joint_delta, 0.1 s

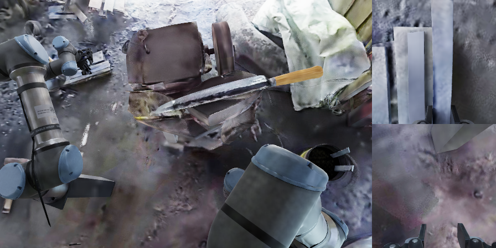R joints -18 -119 -158 1 100 175, 153 -255 307, -20 -4 -98, -95 24 19, 42. L joints -53 -168 -76 -26 91 94, 627 755 63, -1 1 -100, -85 -53 0, 24. Camera 162 -217 1431, 21 21 -96, 30 -95 -14

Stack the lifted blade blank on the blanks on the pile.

R481498507494499495499 L500500500500500500476
